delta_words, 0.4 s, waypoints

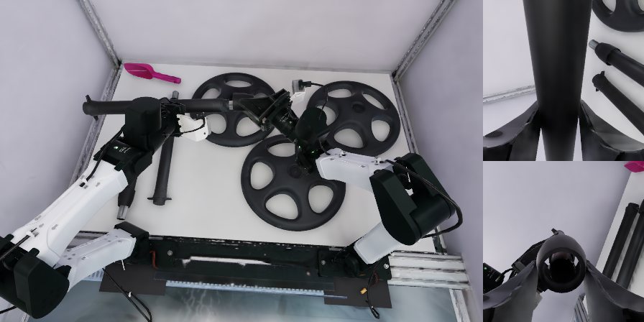R 14 567 462, -71 -14 69, 12 94 32, 46. L -197 584 466, 26 42 87, 5 90 -44, 37. Camera 825, 0 89 46, 100 0 0

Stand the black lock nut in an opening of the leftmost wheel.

R right 68 down 7 near 4 ccw 3 tipright 6 close 45 L right 0 close 37
